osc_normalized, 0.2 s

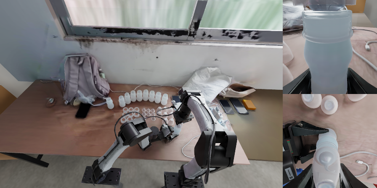R 281 -218 150, -2 0 -100, 33 -94 -1, 38. L 273 -211 35, 34 -94 -8, -94 -34 0, 49. Camera -87 -3 799, 67 4 -74, 6 -100 0

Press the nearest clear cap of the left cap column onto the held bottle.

[-0.001, -0.003, 0.000, 0.000, 0.000, 0.000, 0.33, 0.000, 0.000, 0.000, 0.000, 0.000, 0.000, 0.85]
